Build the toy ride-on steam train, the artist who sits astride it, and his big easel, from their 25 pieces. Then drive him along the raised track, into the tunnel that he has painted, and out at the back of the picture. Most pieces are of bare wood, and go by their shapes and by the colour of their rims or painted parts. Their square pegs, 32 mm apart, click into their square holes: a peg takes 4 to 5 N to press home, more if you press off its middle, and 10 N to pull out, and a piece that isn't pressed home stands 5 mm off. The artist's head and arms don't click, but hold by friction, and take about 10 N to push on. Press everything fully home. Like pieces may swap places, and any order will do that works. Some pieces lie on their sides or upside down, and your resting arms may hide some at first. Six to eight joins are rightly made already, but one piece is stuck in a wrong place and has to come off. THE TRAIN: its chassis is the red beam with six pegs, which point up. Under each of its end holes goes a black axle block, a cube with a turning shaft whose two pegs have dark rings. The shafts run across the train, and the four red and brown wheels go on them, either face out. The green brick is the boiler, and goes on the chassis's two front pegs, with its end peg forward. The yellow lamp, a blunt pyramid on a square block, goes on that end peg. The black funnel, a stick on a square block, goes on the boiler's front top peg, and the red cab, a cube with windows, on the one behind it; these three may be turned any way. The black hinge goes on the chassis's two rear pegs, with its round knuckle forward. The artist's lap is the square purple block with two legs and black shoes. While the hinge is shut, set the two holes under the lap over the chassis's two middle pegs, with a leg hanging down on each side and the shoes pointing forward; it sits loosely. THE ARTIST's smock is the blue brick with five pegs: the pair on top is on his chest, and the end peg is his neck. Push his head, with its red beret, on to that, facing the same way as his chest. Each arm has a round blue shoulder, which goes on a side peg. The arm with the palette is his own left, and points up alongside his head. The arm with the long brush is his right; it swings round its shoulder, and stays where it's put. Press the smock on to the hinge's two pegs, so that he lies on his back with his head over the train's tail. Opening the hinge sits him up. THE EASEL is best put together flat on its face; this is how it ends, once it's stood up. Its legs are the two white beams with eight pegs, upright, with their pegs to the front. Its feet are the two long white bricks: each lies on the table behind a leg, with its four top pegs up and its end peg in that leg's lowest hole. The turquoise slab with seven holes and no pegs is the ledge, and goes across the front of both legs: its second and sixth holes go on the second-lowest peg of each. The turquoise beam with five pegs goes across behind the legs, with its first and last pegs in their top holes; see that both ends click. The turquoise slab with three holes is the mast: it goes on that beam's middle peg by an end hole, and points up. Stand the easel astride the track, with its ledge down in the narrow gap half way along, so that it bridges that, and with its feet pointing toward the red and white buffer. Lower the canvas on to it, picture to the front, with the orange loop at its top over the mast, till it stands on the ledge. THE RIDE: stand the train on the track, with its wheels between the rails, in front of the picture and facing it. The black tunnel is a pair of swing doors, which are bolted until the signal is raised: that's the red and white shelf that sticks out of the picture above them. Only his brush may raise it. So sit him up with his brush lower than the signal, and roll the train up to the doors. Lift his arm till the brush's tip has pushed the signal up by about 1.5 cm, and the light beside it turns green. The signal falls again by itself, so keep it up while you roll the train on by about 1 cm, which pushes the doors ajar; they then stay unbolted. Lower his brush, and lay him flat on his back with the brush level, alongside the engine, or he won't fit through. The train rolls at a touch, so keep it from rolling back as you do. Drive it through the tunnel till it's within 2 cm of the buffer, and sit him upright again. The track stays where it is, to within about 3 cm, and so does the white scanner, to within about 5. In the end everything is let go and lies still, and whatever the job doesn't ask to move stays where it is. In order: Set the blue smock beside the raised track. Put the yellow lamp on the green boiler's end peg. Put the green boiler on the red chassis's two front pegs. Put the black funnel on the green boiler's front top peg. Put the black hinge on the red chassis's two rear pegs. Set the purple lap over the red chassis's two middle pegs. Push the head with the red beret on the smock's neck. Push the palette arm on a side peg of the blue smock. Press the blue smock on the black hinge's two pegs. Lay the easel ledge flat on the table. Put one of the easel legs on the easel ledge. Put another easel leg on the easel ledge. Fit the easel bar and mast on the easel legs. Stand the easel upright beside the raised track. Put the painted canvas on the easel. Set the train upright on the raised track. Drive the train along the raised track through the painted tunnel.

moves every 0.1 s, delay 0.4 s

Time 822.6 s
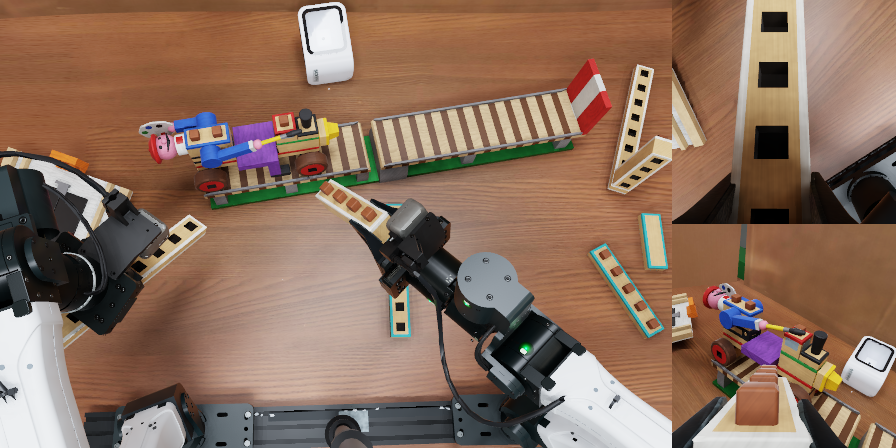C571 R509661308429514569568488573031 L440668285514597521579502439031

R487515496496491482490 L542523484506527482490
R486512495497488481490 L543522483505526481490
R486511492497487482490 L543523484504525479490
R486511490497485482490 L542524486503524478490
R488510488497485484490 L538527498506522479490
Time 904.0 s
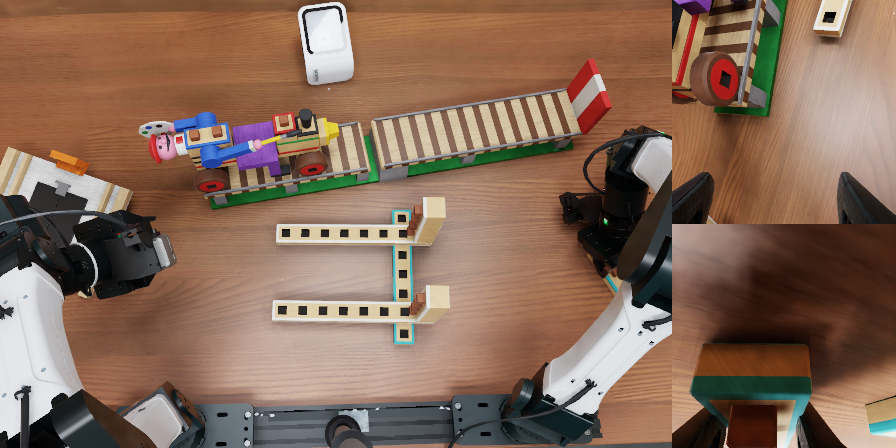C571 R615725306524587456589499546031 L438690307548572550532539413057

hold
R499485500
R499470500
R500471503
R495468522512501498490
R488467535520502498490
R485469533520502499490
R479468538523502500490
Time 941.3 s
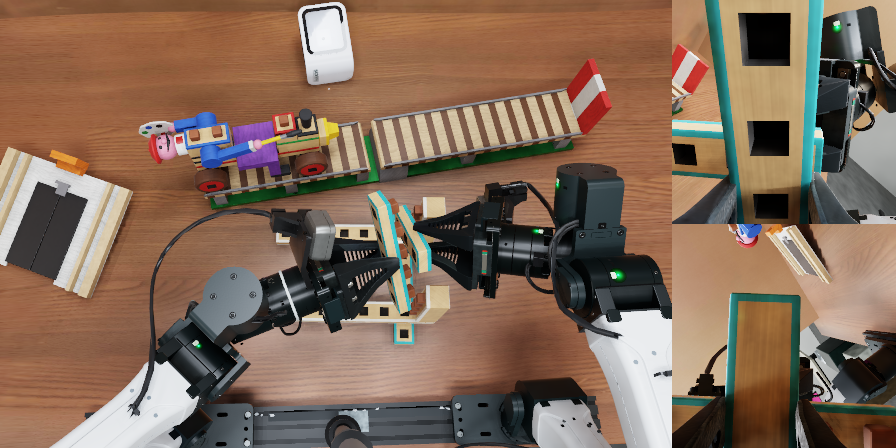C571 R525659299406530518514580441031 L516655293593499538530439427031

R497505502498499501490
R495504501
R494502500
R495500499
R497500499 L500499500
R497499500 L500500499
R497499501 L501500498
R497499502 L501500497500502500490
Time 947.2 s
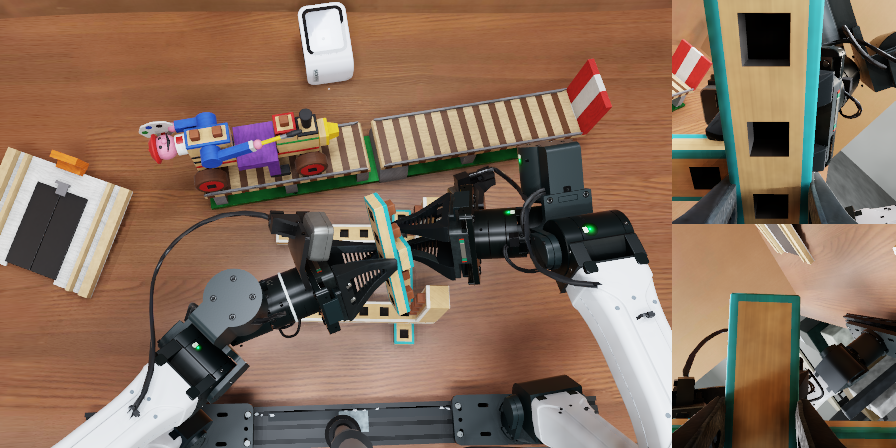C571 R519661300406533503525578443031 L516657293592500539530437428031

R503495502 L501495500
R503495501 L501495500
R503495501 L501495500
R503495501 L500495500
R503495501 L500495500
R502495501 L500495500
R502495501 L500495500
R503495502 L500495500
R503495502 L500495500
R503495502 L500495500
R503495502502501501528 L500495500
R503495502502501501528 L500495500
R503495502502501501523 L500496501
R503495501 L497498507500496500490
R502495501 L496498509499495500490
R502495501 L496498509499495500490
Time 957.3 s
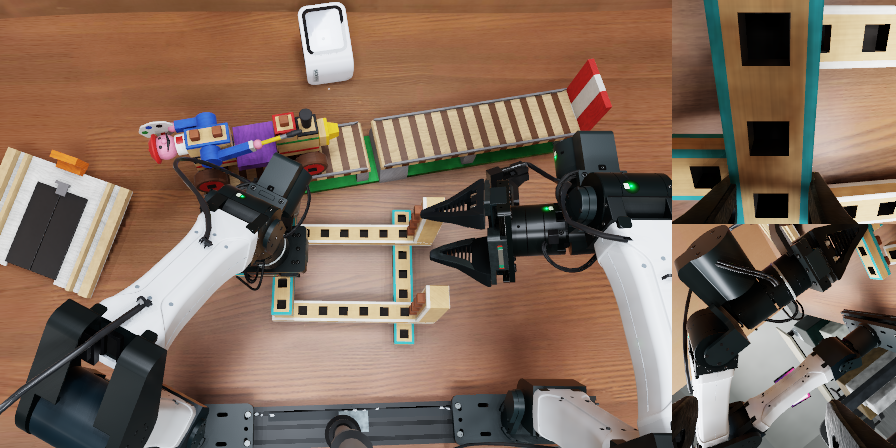C571 R528657300406533503525579444057 L481711305514599504599486500031

L500506499
L500505499
L498504497499501502490
L497505496
L495506494
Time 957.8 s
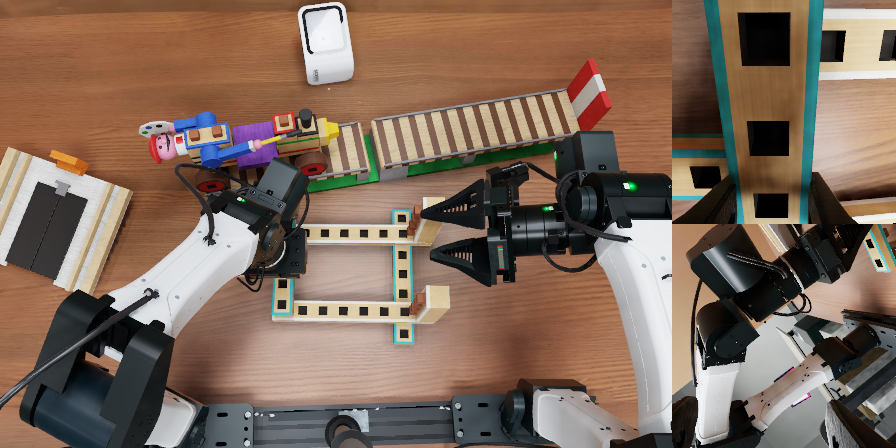C571 R528657300406533503525579444057 L481715305514599504599486500031

L494507492
L494507492
L494507493498501503490
L494507493497501503490
L494507493497501503490
L494507493498501503490
L494507493498501503490
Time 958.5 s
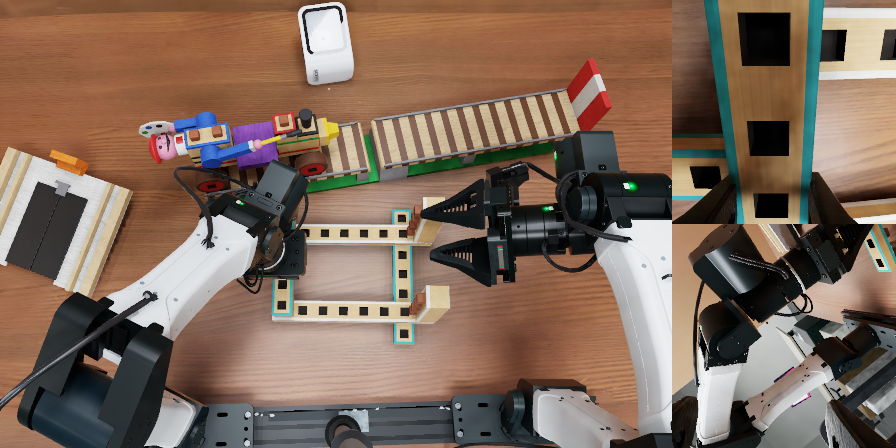C571 R528657300406533503525579444057 L481715305514599505599486500031

L494508493497501503490
L494507493497501503490
L493508492497501503490
L492509490496502504490
L490510488496502505490
L489511487495502505490
L488512485495503506490
L486513484494503507490
L487513484495503507490
L487512485495503507490
L487513485495503507490
L487512485495503507490
L487513485495503507490
L487512485495503507490
L487512485495503507490
L487512485495503507490
L486513484494503507490
L486513482494504507490
L485513481493504507490
L484514480493503508490
L483515479493503508490
L482515478492503509490
L482515478492503509490
L483515478492503509490
L483515478492503508490
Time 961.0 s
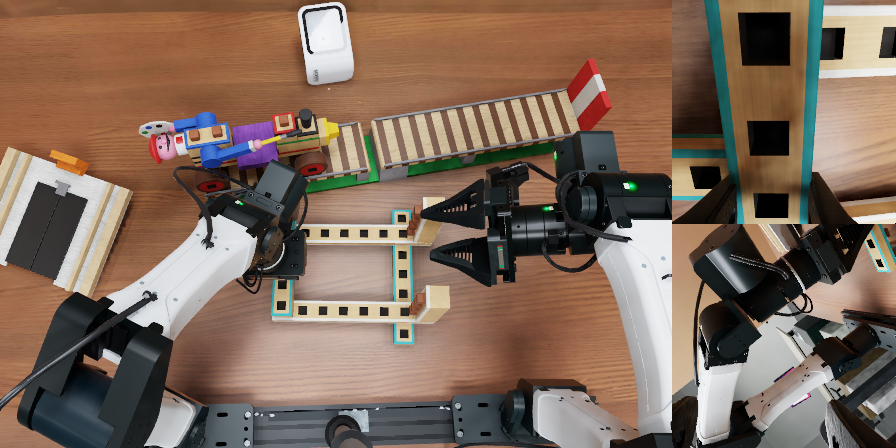C571 R528657300406533503525579444058 L481715305515599505599485499031

L483515479492503508490
L488510486495503506490
L488510486495503506490
L488510486495503506490
L488510486495503506490
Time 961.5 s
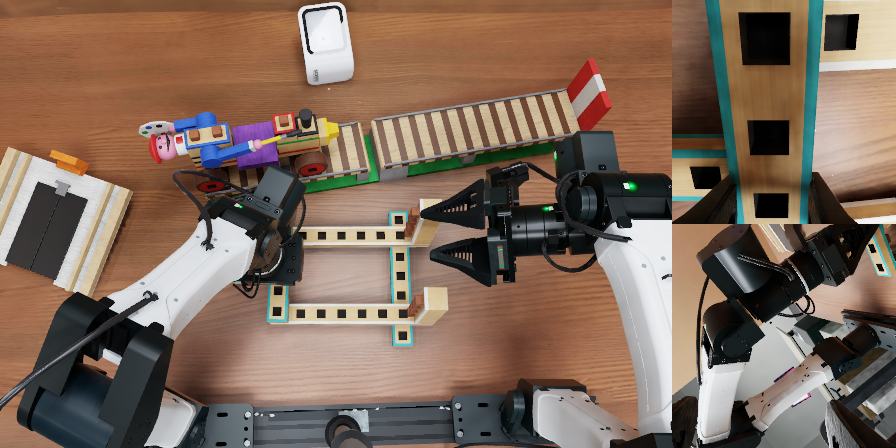C571 R528657300406533503525579444058 L479716302513599503599487499030

L493508491497502504490
L496506495499502503490
L498505497500502502490
L499504499501502501490
L501503501502502501490
L502502502503501500490
L502502502501502500490
L502503502500503501490
L503503502499503501490
L503504503
L502504504499502501490
L501504504499500501490
L500504505
L498504506499498502490
L498504506
L499504505
L499504505
L499504505
L498504505
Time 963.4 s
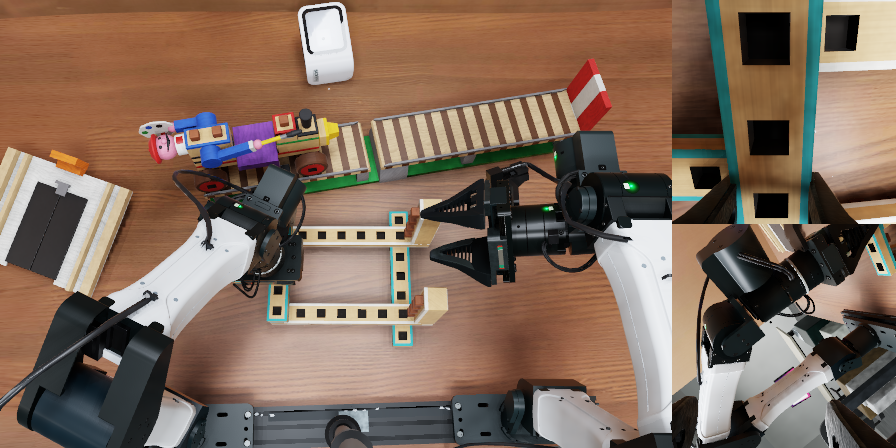C571 R528657300406533503525579444058 L479716303513599503599487499031

L498504505
L499504505
L499504505
L497505504498498502490
L495507502497498503490
L493508501497497504490
L491509499496497505490
L491510498496497505490
L489511496495496506490
L487512494494496507490
L486512494494496507490
L487512495495496507490
L487512495495496507490
L487512495495496507490
L487512495495496507490
L487512495495496507490
L487512495495496507490
L487512495495496507490
L487512495495496507490
L484513493494496508490
L482514491494496509490
L480515490493495510490
L478516487492494511490
L478517487492494511490
L476518485491494512490
L474519483491494513490
L473519483490494513490
L473519483490494513490
L474519483491494513490
L478515484493496511490
L478515484492496511490
L478516484492496511490
L478515484493496511490
L478515484493496511490
L478516484492496511490
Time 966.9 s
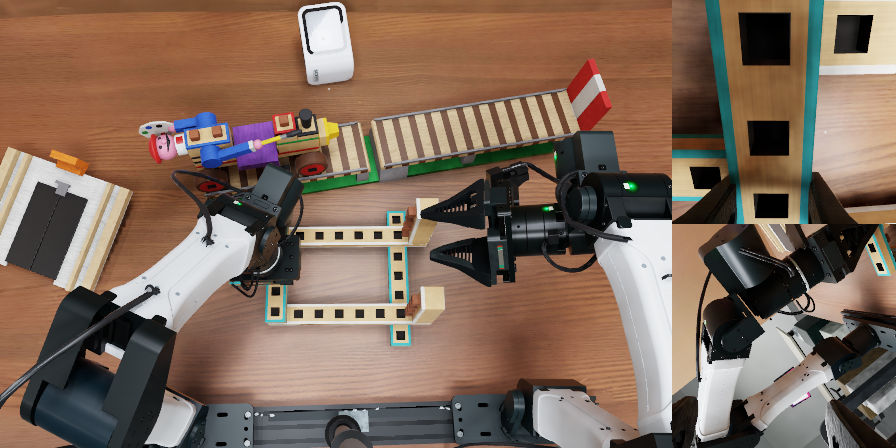C571 R528657300406533503525579443058 L478717302511599501599489502031

L491516489493500511490
L505515495493503511490
L502522489491503512490
L498528484490502510490
L497525482491501506490
L496527481490501505490
L496525481491501504490
L496524482491501504490
L496524482491501504490
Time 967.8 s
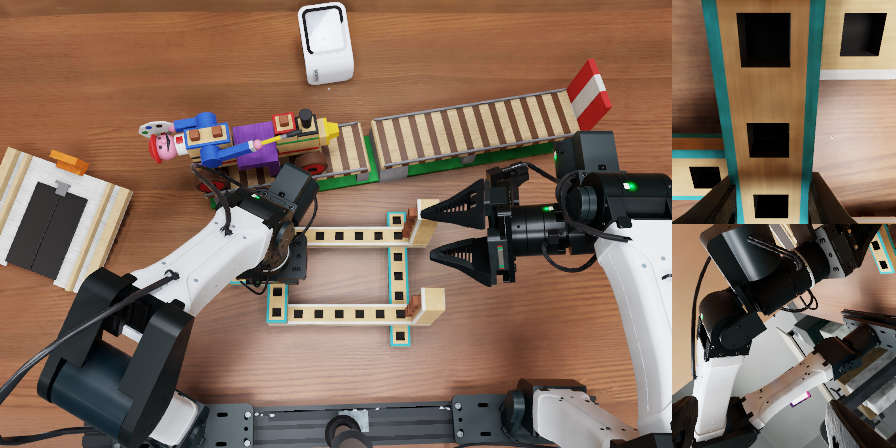C571 R528657300406533503525578443058 L478718302503600498600497501031

L496524482491501504490
L499514490495501502490
L502505499499501501490
L503502502501501501490
L504499506502500500490
L504499505
L504499505
L504499505
L504499505
L504499505
L504499505
L504499505
L504499505
L504499505502501500527
L504499505502501500527
L504499505501500500522
L503499503
L504499503
L504498503
L504498503
L504498503
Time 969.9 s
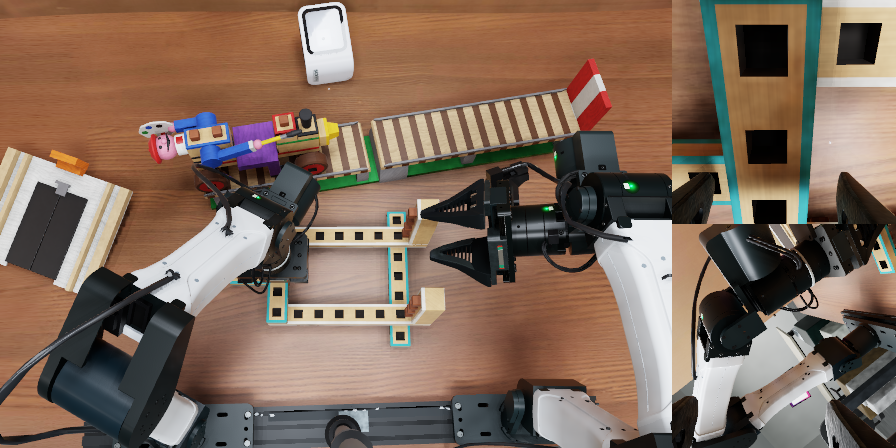C571 R528657300406533503525578443058 L479719303503600498600497501056

L505497503
L505497503
L504498503
L504497503
L504497503
L504498503
L504498503
L505498503
L505497503
L504497503
L504497503
L504498503
L504498503
L504497503
L505497503
L505498503
L504497503
L504498503
L504498503
L504497503
L504497503
L505498503
L505497503
R498485499504498497500 L504497503
R496471499509496493500 L504498503
R496466501512495492500 L504498503
R495475501516492489500 L504497503
R495486501517490486500 L504497503
R495494503520487484500 L505497503
R496499504522486483500 L505497503
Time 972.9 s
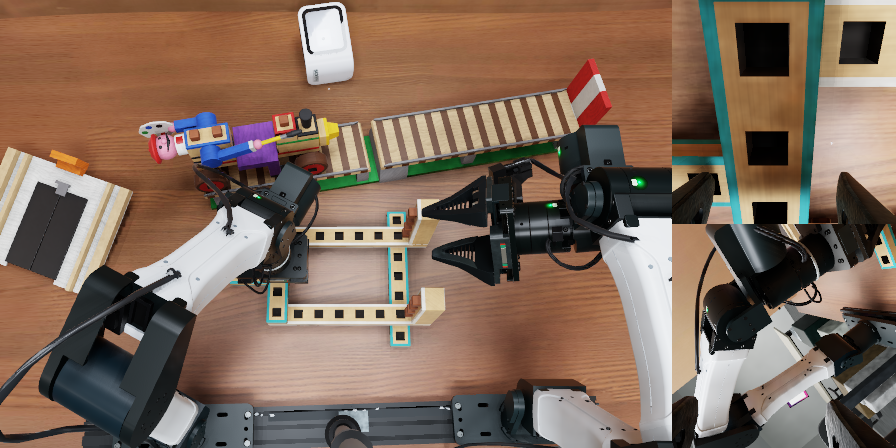C571 R527650300407536503529580447058 L479719303503600498600497501056

R497505504522485483500 L504498503
R498508505522484483500 L504497503
R499510506522483483500 L504497503
R499511507522482483500 L505497503
R499512507522481484500 L505497503
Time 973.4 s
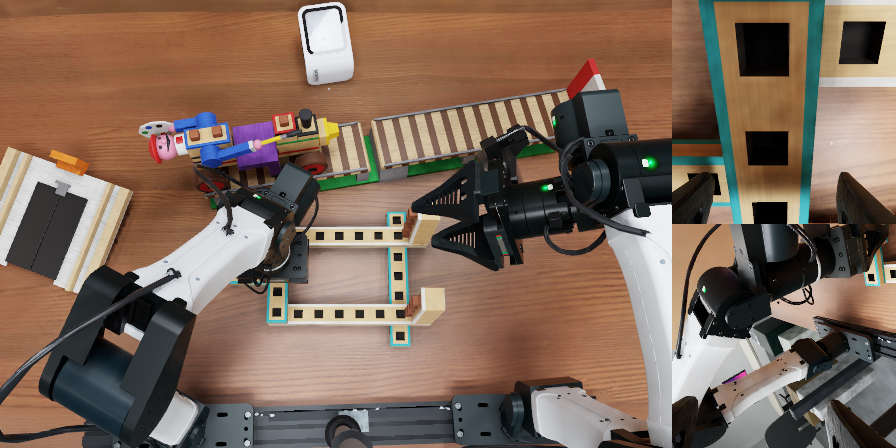C571 R524647300413550498548582469058 L479719303503600498600497501056

R500512508522481484500 L504497503
R500513509522480485500 L504498503
R500514509521480485500 L504498503
R500515510520479485500 L504498503
R500515511520479485500 L504498503
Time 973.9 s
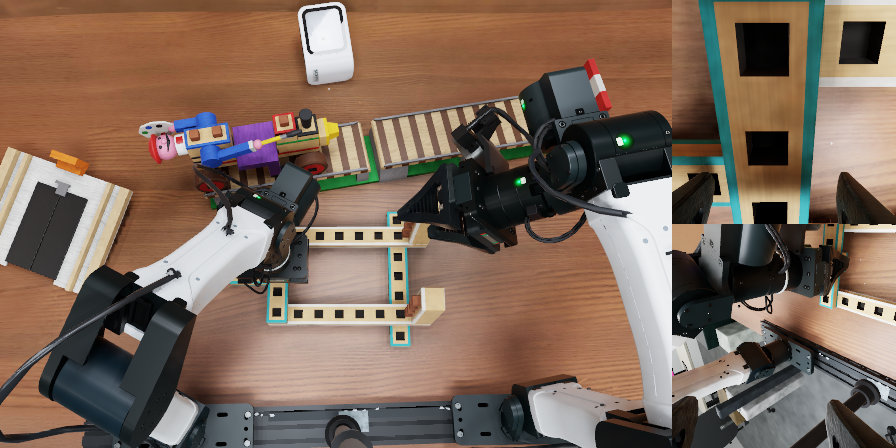C571 R523652301425566493566575499058 L479719303503600498600497501056

R500515512520478485500 L505497503
R500516512519477485500 L504497503
R500516514519477486500 L502487502
R500517515519476486500 L501476501
R499517517519476487500 L501467502
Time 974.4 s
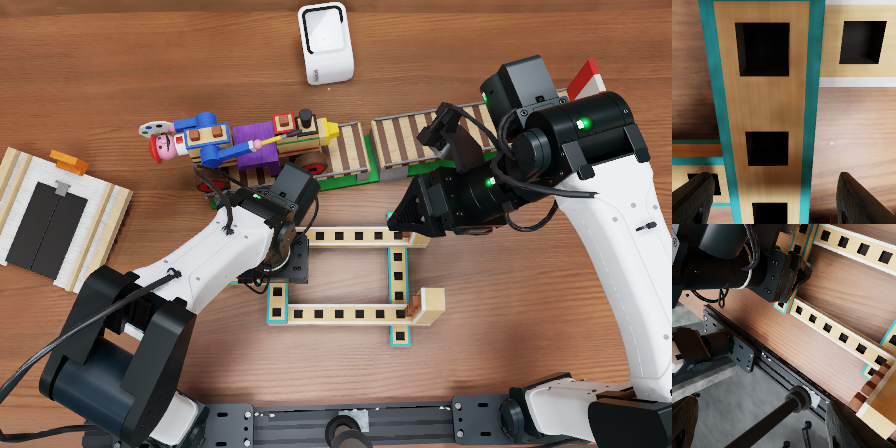C571 R522659303439579489574561530058 L479719303502600498600498501056

R498516518518475487500 L502460505503500498500
R498516517517477488500 L500453510507498496500
R498515517516477489500 L497450513510496494500
R499511514514481491500 L496455513510496494500
R498513515513480490500 L491456514512493494500
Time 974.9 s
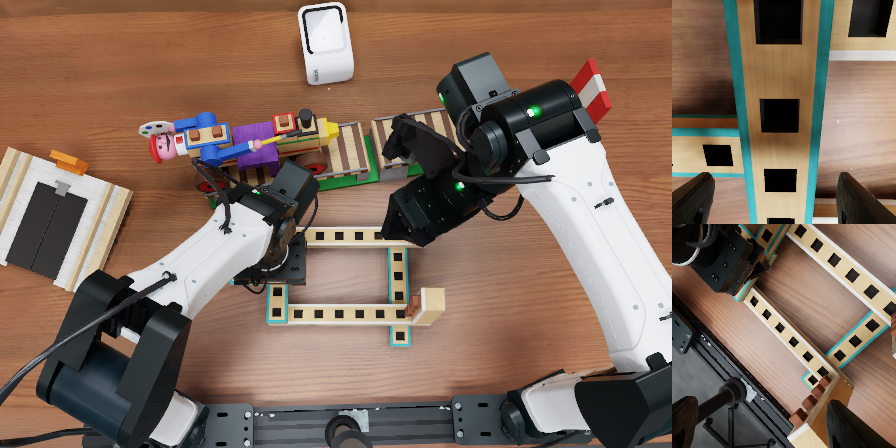C571 R521667306456589488569542559058 L477713301500600494600500501056

R496516516513479490500 L487457514513492493500
R496512515511483492500 L489465511511493494500
R496514515511482491500 L487477513513492494500
R496517516512479490500 L483491514514491494500
R494524517512476488500 L485496508510493496500
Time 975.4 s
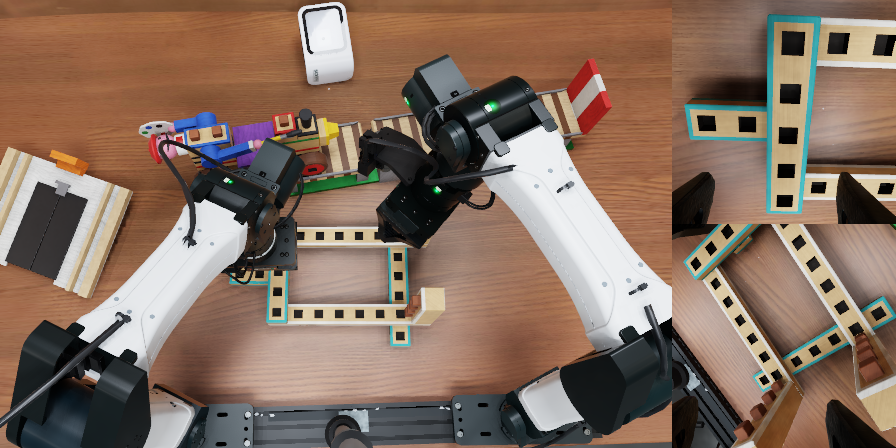C571 R519674309469594489555527579058 L474699305505600505600494507056

R494529517511474487500 L491499497503497498500
R495534516510474486500 L498499496
R496539515510474485500 L499499497
R498544512508476486500 L499499497
R500545509506479487500 L499499497
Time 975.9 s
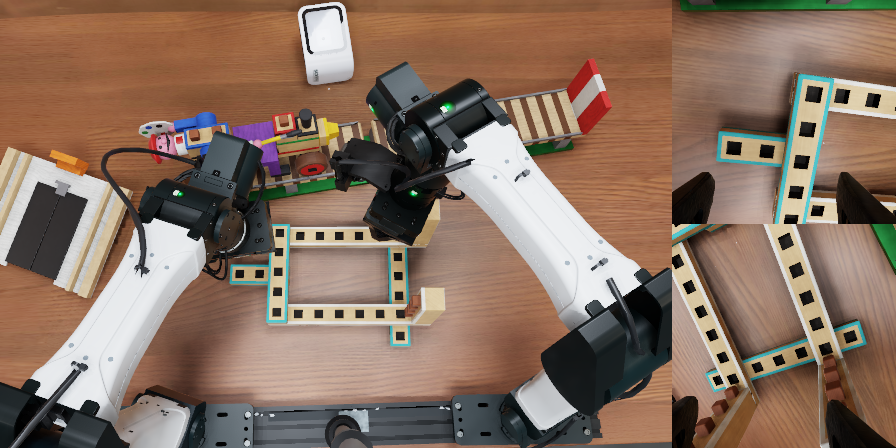C571 R517682313481598493535513593058 L469694310509598520598487516056

R501542507504483488500 L499499497
R502530505503487490500 L499499497
R502525504503491493500 L499499497
R502523503503494495500 L499498498
R502523501502496496500 L500498499
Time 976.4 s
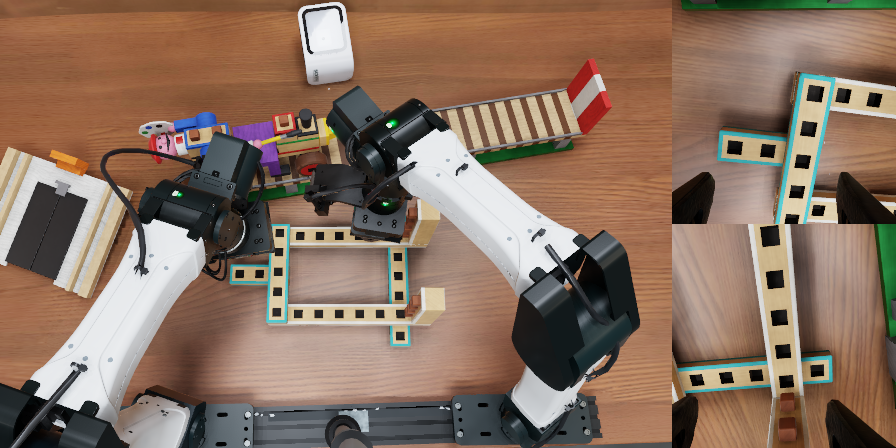C571 R514699317495600498510502599058 L469694310509598520598487516056

R502521500501496496500
R501518500501497496500
R500515501501497496500
R500514500501497496500
R500514500501497497500
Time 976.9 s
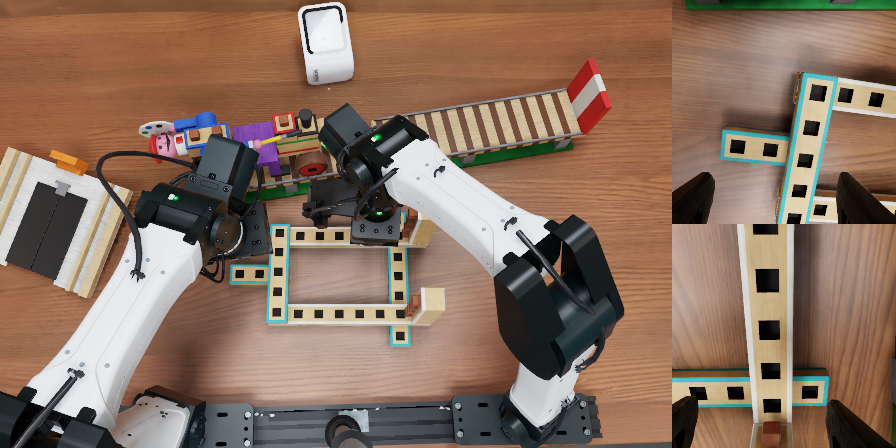C571 R514707318498600500504500600058 L468694309509597521598487516056

R500514500501497497500
R500513500501498497500
R501510500501498497500
R501507500501498497500
R500506500501498497500
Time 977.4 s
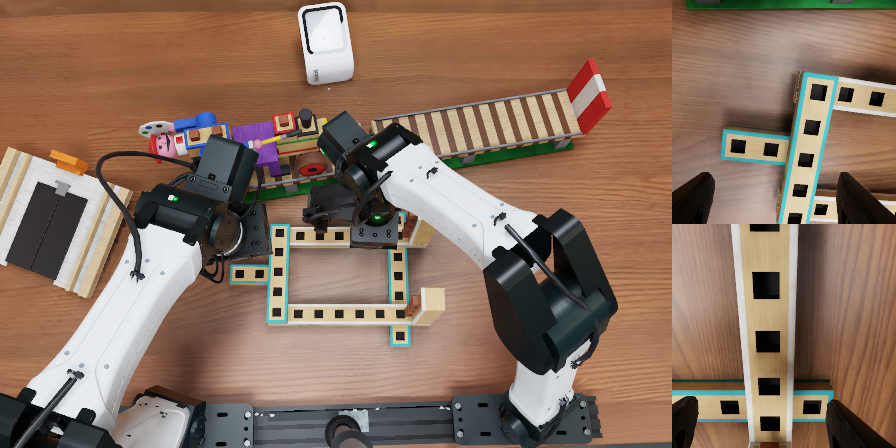C571 R514711318499600500503500600058 L468694309509597521598487516056

R500505501501498497500
R500505501501498497500
R500505501501498497500
R500504501502498497500
R500504501502498497500
R500504501502498498500
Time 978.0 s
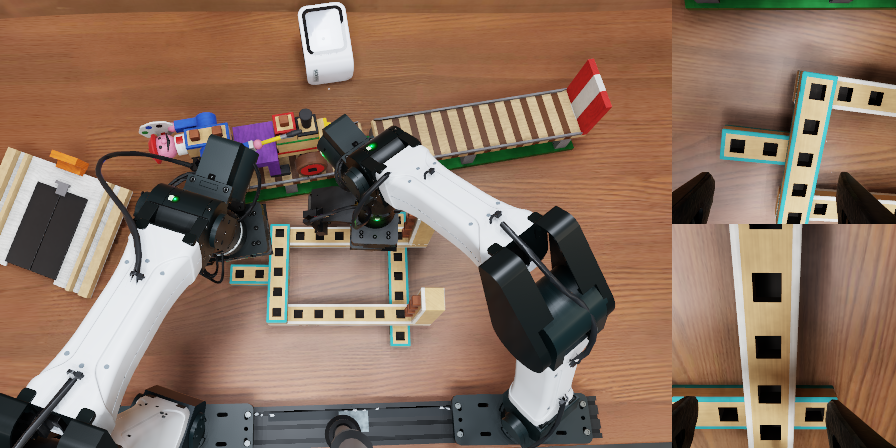C571 R514712318499600499503501600058 L468694309510597521598487516056

R500504501501498498500
R500504501501498498500
R500504501501498498500
R500504501501498498500
R500504501501498498500
R500503501501498498500
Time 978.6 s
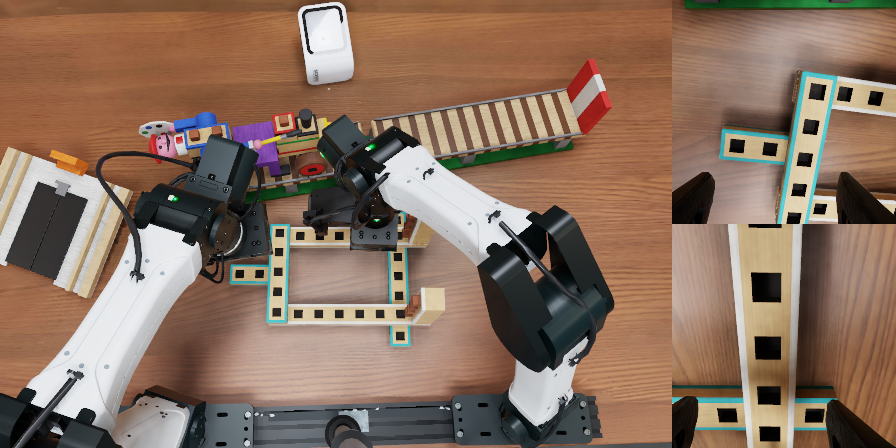C571 R514713318500600500502500600058 L468694309510597521598487516056

R500504501501498498500
R500503501
R499503501
R499503501
R500503501
R499503501
R500503501
R500503501
R499503501
R499503501
R499510501
R498516501
R499520499501498497500
R501516497500498497500
R501513498
R501511500
R501512500
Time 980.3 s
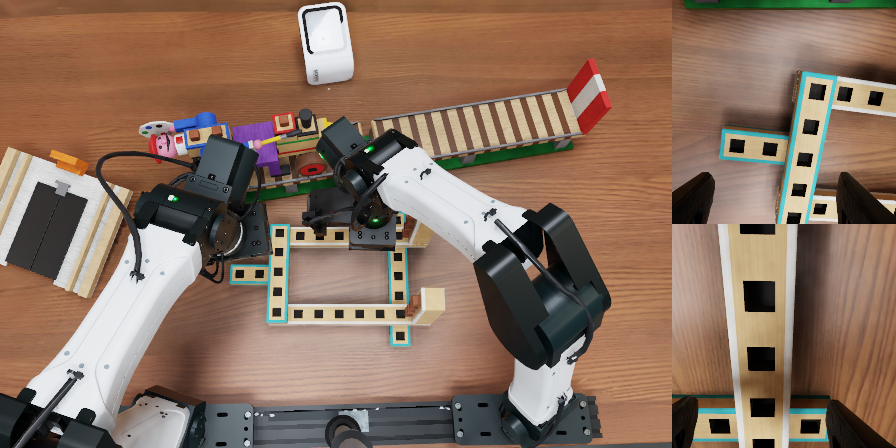C571 R514716318499600500501500600058 L468694309510597521598487516056

R501513499
R501513499
R501513499
R501510499
R501507499
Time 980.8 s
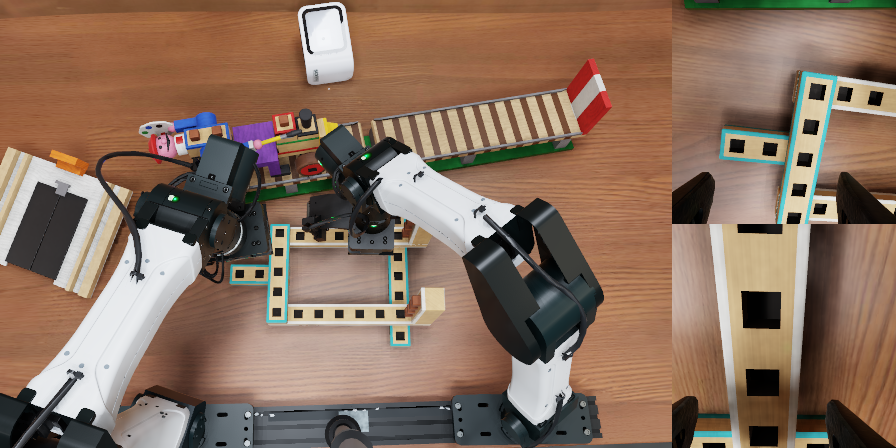C571 R514720318500600500501500600058 L468694309510597521598487516056

R501505500
R501504500
R501503499
R500503499
R500502500
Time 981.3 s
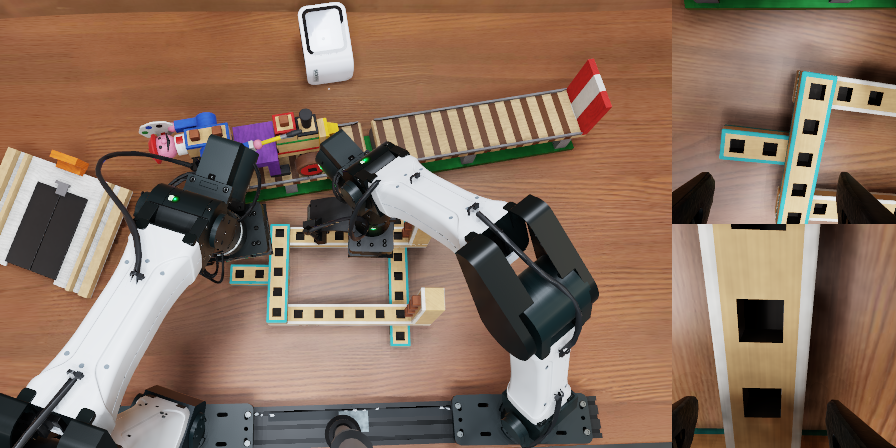C571 R514722318500600500501500600058 L468694309510597521598487516056

R500502499
R500502500
R500502500
R500502500
R500502500
R500502500
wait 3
R500500500501500500460
R500500500500500500460
R501500499500500500463
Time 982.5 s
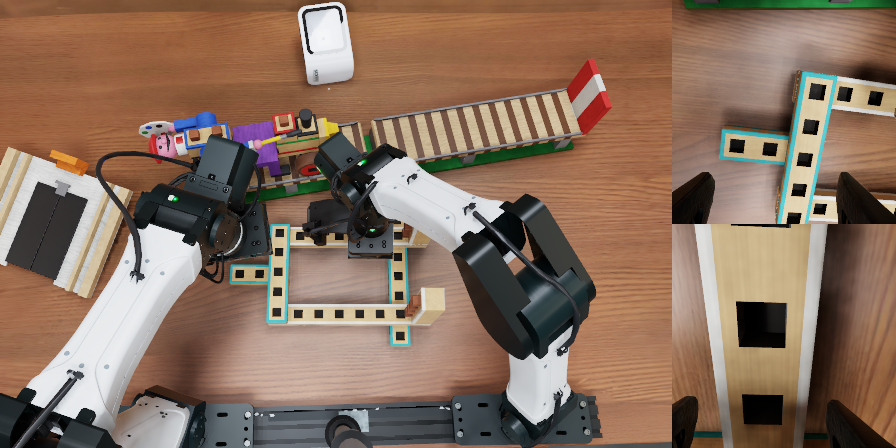C571 R514723318502600500500500600058 L468694309510597521598487516056

R501500499500500500470
R501500499500500500470
R501500499500500500470
hold
hold
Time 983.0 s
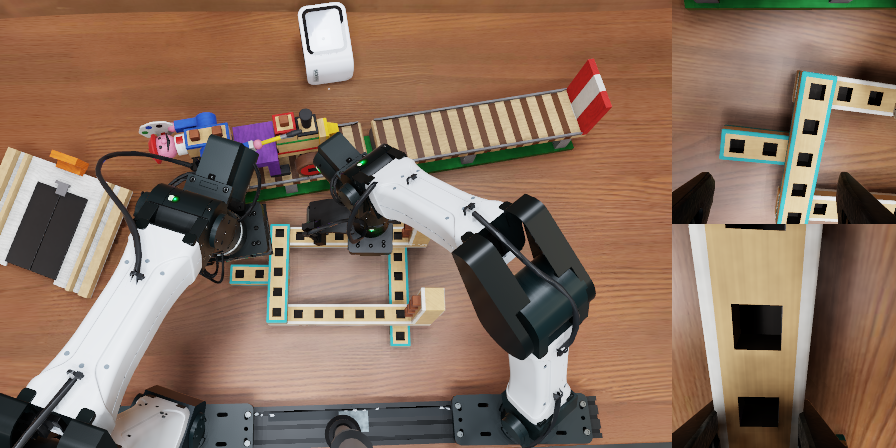C571 R514723318501600501500499600031 L468694309510597521598487516056

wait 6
R501485498 L500480487505502499500
R501470498 L499461475510504498500
R508462501503507505490 L502449472516507496500
R513455505507513510490 L507450478520510496500
R516451507511519515490 L511458485520512496500
R521451506511523517490 L512463488519512497500
R519455502510523519490 L513465491519512497500
R518458498509523519490 L514466494520511496500
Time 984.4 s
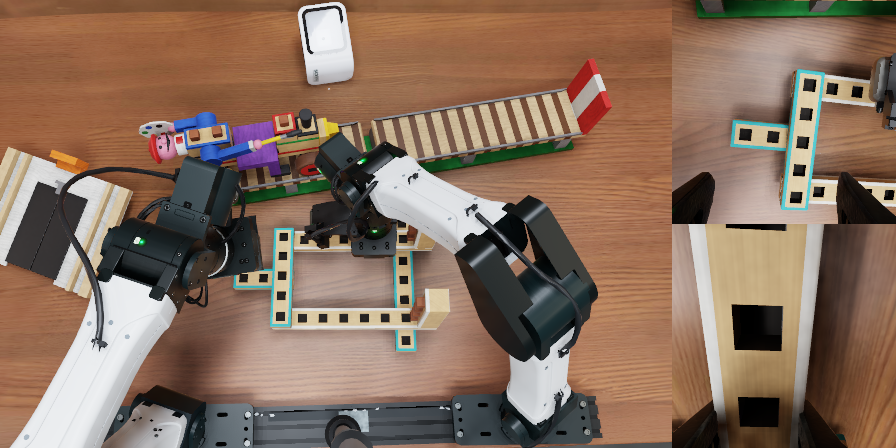C571 R517719316503600500502500600031 L468679302516592537597479509056

R516458497509522520490 L514466495521511496500
R514458497509522521490 L512468494520510496500
R512458497509522522490 L511472493519510496500
R511458496509521522490 L511474493519509496500
R509458495510520523490 L511477491519509496500
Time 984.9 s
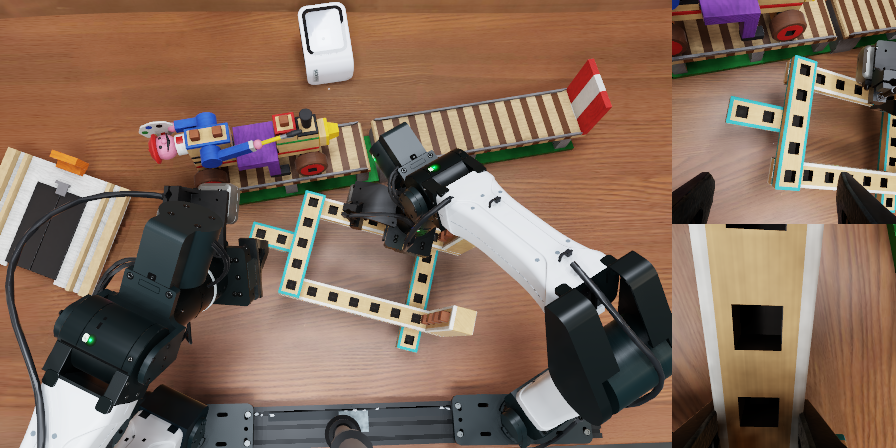C571 R528706317489598514529490595031 L474662298532574559595471486056

R507457495511519524490 L510478489519509496500
R505455495511518525490 L508487488519508496500
R503454495511517526490 L506495487519508495500
R500451496511515527490 L511510501513505498500
R497449496512513527490 L518520515508503500500
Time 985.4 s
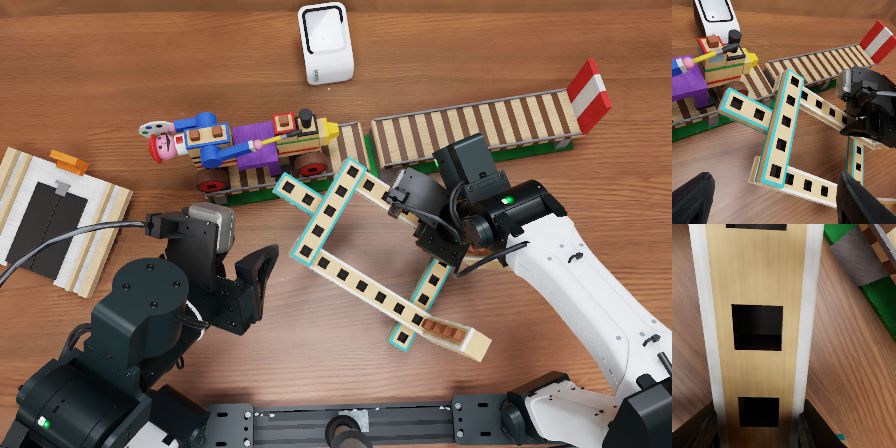C571 R536695315475592531554486583031 L478648293548547574587468464056

R494459497509509522490 L516522517502502503500
R490455498509506523490 L508519510498500505500
R488451499510505524490 L504509504499500503500
R490456499509504521490 L502503503
R485452500510501522490 L502504502
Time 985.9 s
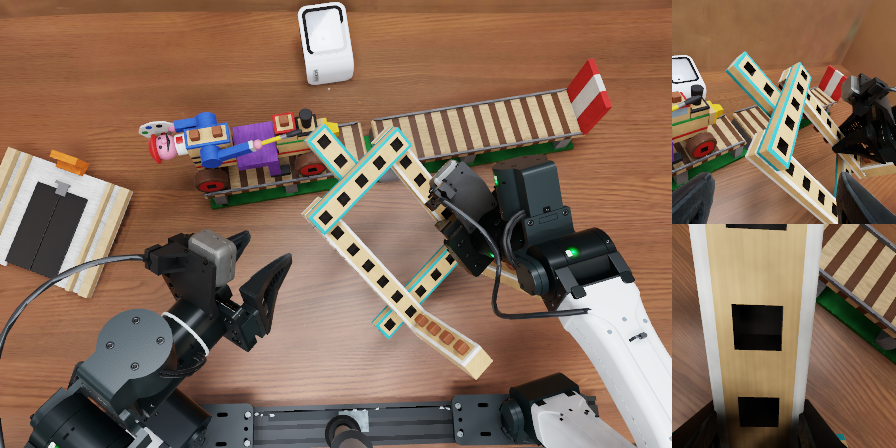C571 R539681314463578549571490570031 L483649294557528578582470451056

R481449503510498522490 L502504502
R481450503510498521490 L502504502
R476448506511495521490 L502503502
R470444511512493522490 L502503502
R470447511511492521490 L502503502
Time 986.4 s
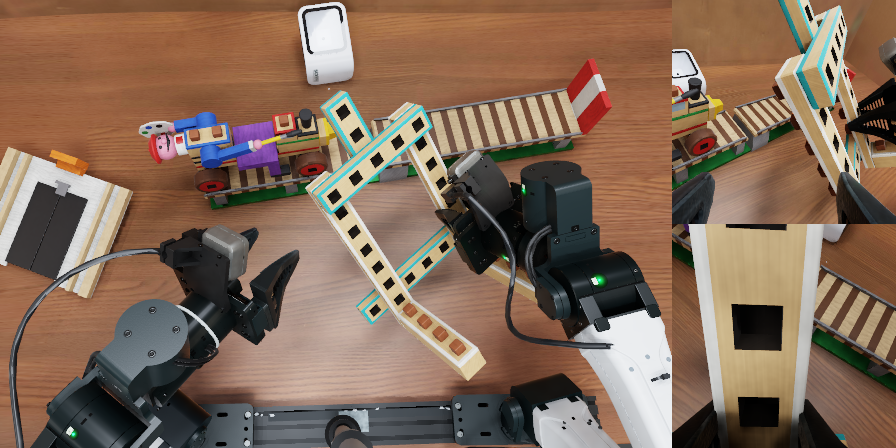C571 R536671316451565558574496567031 L484650294557529577582471451056

R464459512508489519490 L502503502
R460464515509487518490 L502503502
R459468515508487517490 L502503502
R471474506504490514490 L501503502
R476481501503491512490 L500502501
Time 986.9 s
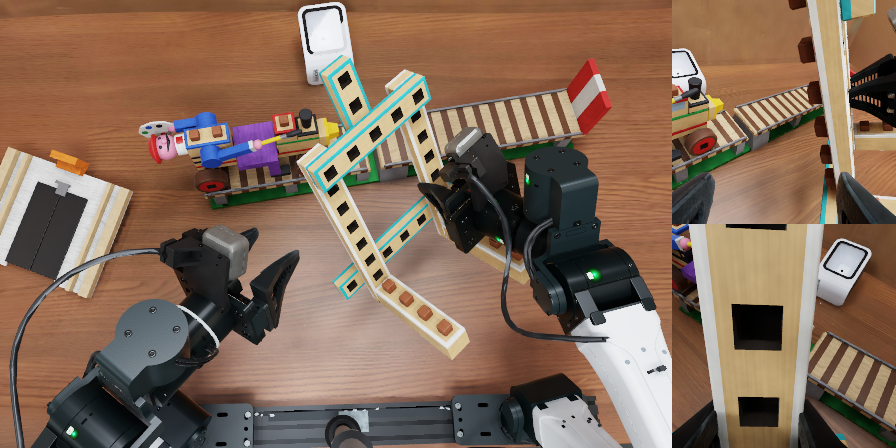C571 R528662322438549561571501571031 L484650294557528577582471451056

R478482500503492511490
R478488500502492510490
R481494498500493508490
R485493498500494508490
R487489497501495508490
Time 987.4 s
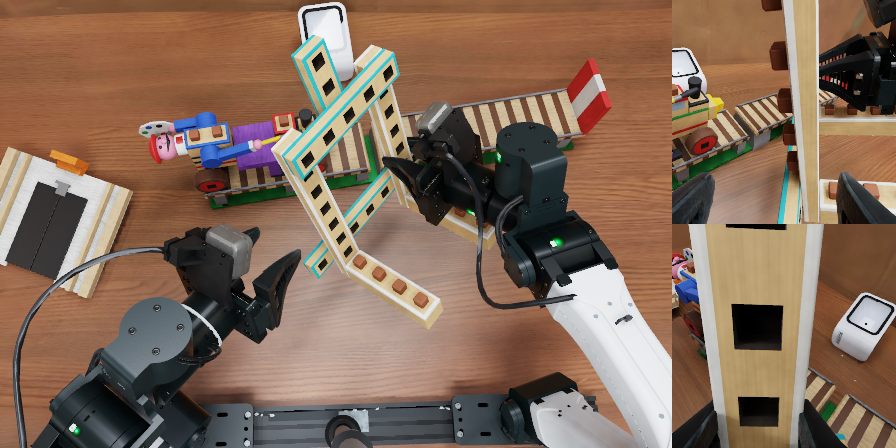C571 R517659329426536558562501578031 L484651295556529577582471451056

R488487497501495508490
R488487496500495508490
R489488497500495507490
R489488497501495507490
R491486496501496507490
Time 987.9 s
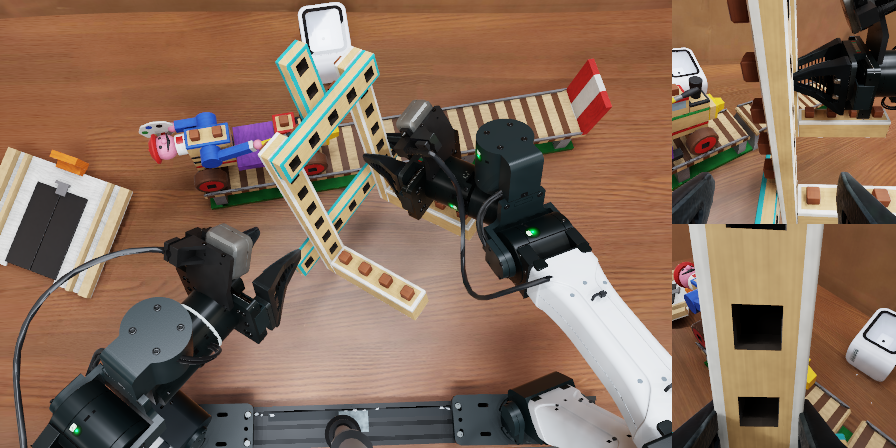C571 R512663331423533554558502581031 L484651295556529577582472451056

R494484494500497506490
R495483494500497506490
R496482495500497506490
R496482495500497506490
R496481495500497506490
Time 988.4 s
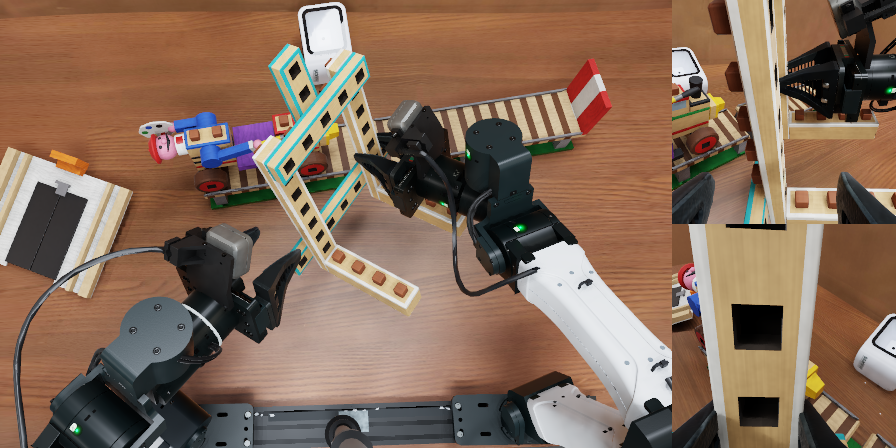C571 R509665331421532552556503583031 L484651295556530577582472451056

R496481495500498506490
R496481495500498506490
R496481495501498506490
R497481495501498506490
R497482496501498506490
R497482496501498506490
R497481496501498506490
R497482496500498506490
R497481496500498506490
R497481496501498506490
R497481496501498506490
R497482496501498506490
R497481496501498506490
R497482495500498506490
R497482495500498506490
R497481496501498506490
R497482496501498506490
R497482495501498506490
R497482495501498506490
R497479495501497506490
R496475494501497507490
R496472494501497508490
R496469494501496509490
